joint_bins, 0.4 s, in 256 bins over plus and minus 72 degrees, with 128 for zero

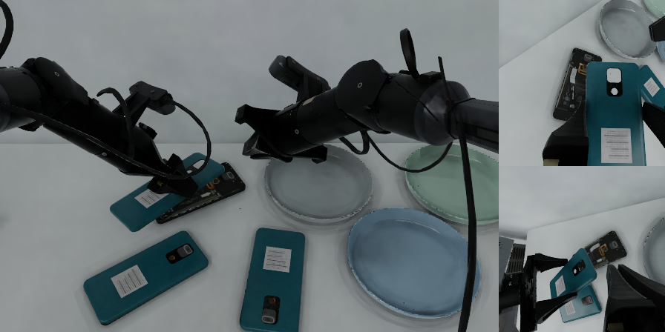R joints 25 125 -98 39 31 1, 491 9 120, 43 57 -70, 9 -80 -60, 6. L joints -6 120 -90 -42 52 60, 460 126 92, 21 -54 -82, -73 -64 23, 76. Camera 27 20 524, 72 -1 -69, -1 -100 0

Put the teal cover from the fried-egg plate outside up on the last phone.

127 131 130 127 122 104 15 124 135 123 136 124 140 167
